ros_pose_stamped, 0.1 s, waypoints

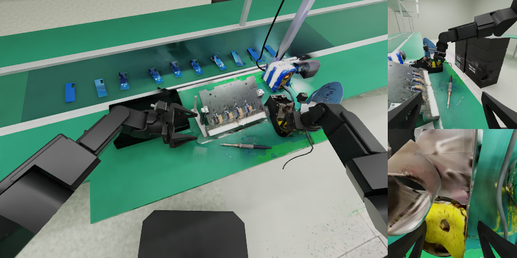R 578 -372 32, 24 15 -96, 9 -99 -14, 68. L 489 22 170, 0 -100 0, -100 0 0, 79. Base. Camera 218 29 630, 49 -2 -87, 1 -100 3
right_pose: {position: {x: 0.5782, y: -0.3722, z: 0.0320}, orientation: {x: -0.989, y: -0.036, z: -0.124, w: 0.073}}
right_gripper: {position: 0.0680}
left_pose: {position: {x: 0.4892, y: 0.0220, z: 0.1703}, orientation: {x: 0.501, y: -0.502, z: 0.498, w: 0.500}}
left_gripper: {position: 0.0790}
base: {forward: 0.0000, left: 0.0000, turn_left: 0.000}

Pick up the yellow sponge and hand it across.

right_pose: {position: {x: 0.5947, y: -0.3640, z: 0.0428}, orientation: {x: -0.988, y: -0.039, z: -0.130, w: 0.071}}
right_gripper: {position: 0.0684}
left_pose: {position: {x: 0.4896, y: 0.0222, z: 0.1708}, orientation: {x: 0.500, y: -0.500, z: 0.501, w: 0.499}}
left_gripper: {position: 0.0802}
